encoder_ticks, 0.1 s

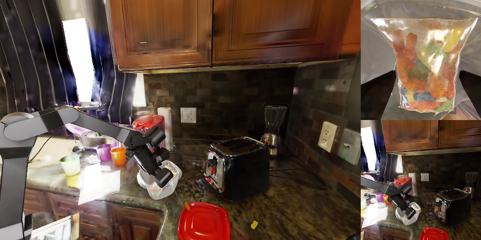R joints 13 106 70 -28 2 5, 421 88 52, 43 6 -90, 13 -99 0, 78. Camera 223 -399 449, 51 82 -26, 85 -53 -3
2193,3255,2846,1726,2074,2105,78

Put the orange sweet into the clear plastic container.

2192,3239,2869,1688,2073,2103,79
